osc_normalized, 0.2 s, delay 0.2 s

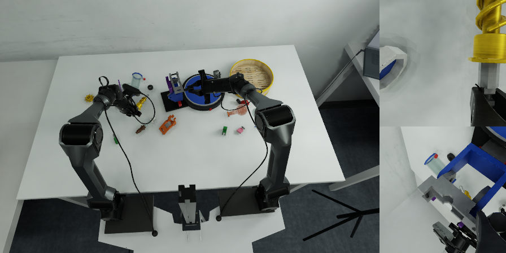R 453 -34 140, 33 80 -50, -68 -16 -71, 16. L 396 243 54, 17 -12 -98, -55 -84 1, 10. Camera -144 -4 924, 46 -1 -89, -6 -100 -1

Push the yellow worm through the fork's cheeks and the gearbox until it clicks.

[0.000, 0.000, 0.000, 0.000, 0.000, 0.000, 1.00, -0.137, -0.108, 0.063, -0.060, -0.023, 0.092, 1.00]
